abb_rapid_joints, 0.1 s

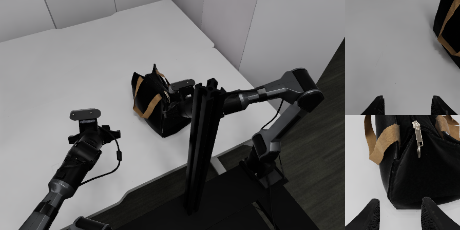R joints 67 77 -55 -50 61 93, 237 -85 238, 71 8 -70, 0 -99 -12, 33. L joints -44 49 -41 33 39 -41, 247 182 262, 73 -25 -63, -33 -94 0, 35. Camera -274 186 937, 55 -28 -79, -45 -89 0
T_ROB_R: MoveAbsJ [66.6,76.9,-55.1,-49.6,60.9,93.0], vmax, fine, tool0;
T_ROB_R: g_MoveTo 33.2;
T_ROB_L: MoveAbsJ [-44.3,49.3,-40.8,33.2,39.4,-41.2], vmax, fine, tool0;
T_ROB_L: g_MoveTo 35.4;

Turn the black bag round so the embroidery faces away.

T_ROB_R: MoveAbsJ [68.4,78.9,-56.9,-52.1,62.8,97.1], vmax, fine, tool0;
T_ROB_R: g_MoveTo 34.2;
T_ROB_L: MoveAbsJ [-44.3,49.2,-40.8,33.1,39.3,-41.2], vmax, fine, tool0;
T_ROB_L: g_MoveTo 36.1;
